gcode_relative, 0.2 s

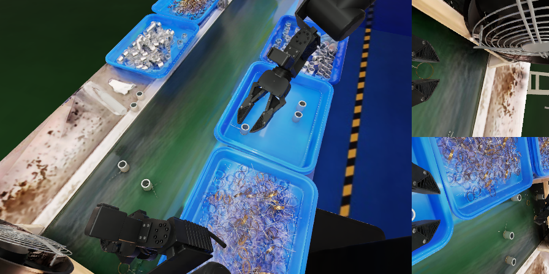R 298 -229 85, 30 67 -68, 91 -41 0, 39. L 513 151 57, 76 14 -63, 17 -98 0, 27. Camera 282 142 596, 18 -49 -85, -94 -34 0

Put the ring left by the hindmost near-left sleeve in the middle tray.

T1 G91 G1 X18.7 Y22.5 Z-0.3 A0.2 B-0.4 C-3.5 S40.2
T2 G91 G1 X-24.6 Y-4.3 Z14.1 A0.2 B-0.2 C-1.8 S16.8
